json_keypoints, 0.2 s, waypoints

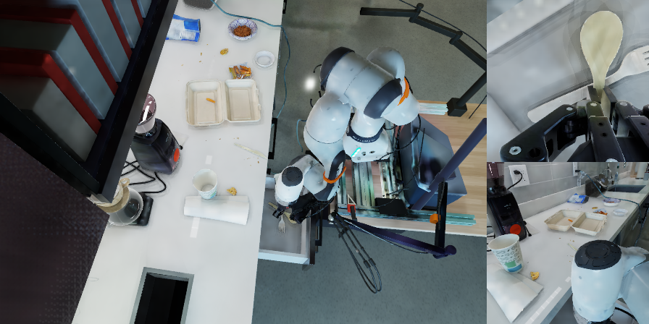R 294 306 -163, -1 1 -100, 52 85 1, 10. Camera 407 732 1114, 5 -45 -89, -100 -9 -1
{"arm": {"points": [294.8, 304.7, -42.8, 286.2, 293.2, -162.9, 302.0, 319.1, -162.7]}}

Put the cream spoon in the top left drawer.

{"arm": {"points": [296.6, 308.7, -45.6, 292.0, 299.8, -165.6, 302.4, 316.8, -165.6]}}
